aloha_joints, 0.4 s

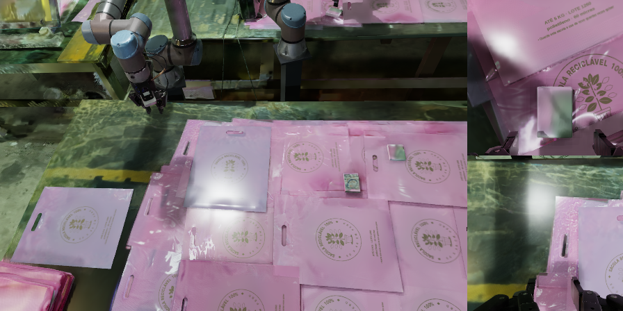R joints 71 -96 104 -98 -90 0, 466 -351 277, 0 0 -100, 32 95 0, 43. L joints 193 -95 134 -129 -90 57, -215 656 88, 0 0 -100, -73 69 0, 84. Camera 1353 -131 1162, -57 2 -82, 20 97 -11
[3.375, -1.661, 2.340, -2.251, -1.562, 1.004, 0.96, 1.235, -1.669, 1.815, -1.711, -1.571, 0.003, 0.50]

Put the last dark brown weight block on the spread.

[3.394, -1.630, 2.359, -2.301, -1.562, 1.032, 0.96, 1.235, -1.669, 1.815, -1.711, -1.571, 0.003, 0.50]
